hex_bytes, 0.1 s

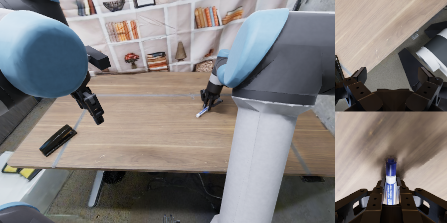R 208 608 609, -17 97 -15, 67 0 -74, 16. L -220 323 303, 1 100 -1, 73 -1 -68, 85. Camera 633, -1 73 69, 100 1 0

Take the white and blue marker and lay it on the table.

7B77F87437FF7FC80AFFD8C37E985F7F2857868004
